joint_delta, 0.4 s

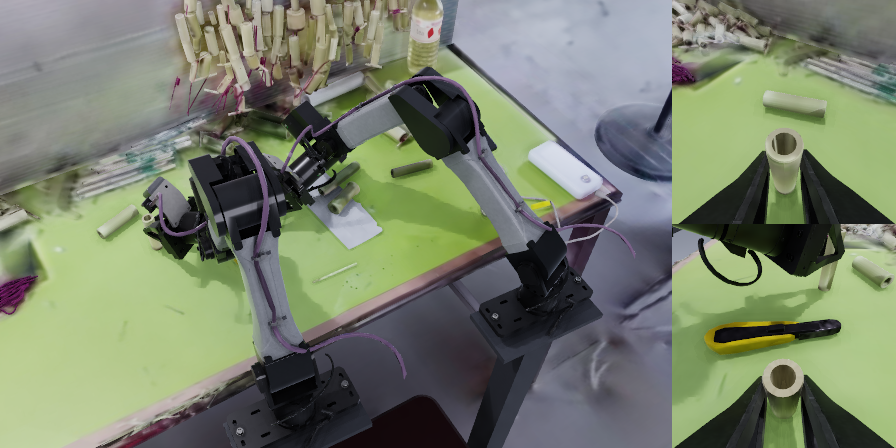R joints 25 140 93 -13 -62 -56, 399 121 41, -16 90 -41, 99 17 -1, 22. L joints -2 112 39 43 -37 -19, 431 320 62, 71 58 -40, 64 -77 0, 21. Camera -454 382 1014, 59 -29 -75, -44 -90 0

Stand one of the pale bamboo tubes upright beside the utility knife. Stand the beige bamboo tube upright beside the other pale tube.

R500501506494501497489 L500499500503499500490
